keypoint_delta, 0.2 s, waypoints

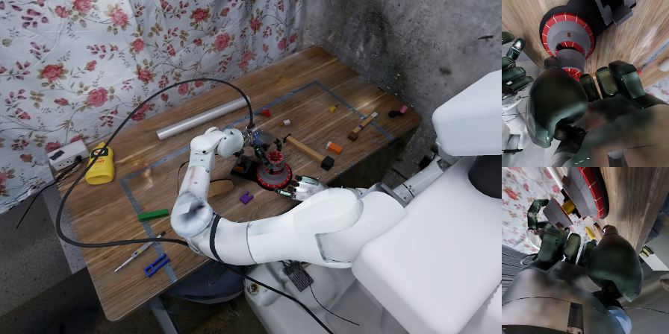R 106 953 581, -75 61 25, 64 76 7, 33, tips 41 -135 244, 42 -178 244, 37 -138 147, 59 -137 142, 72 -143 123. L 78 897 686, 24 96 -13, 37 3 93, 62, tips -39 137 233, -38 214 231, -9 153 138, 12 156 132, 27 165 118. Camera 1002, 0 81 59, 100 0 0

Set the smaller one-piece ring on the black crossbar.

R500500500497497500503503500t500499500i500500500 L500506501484500461516502541t500500500i500500500r500500500
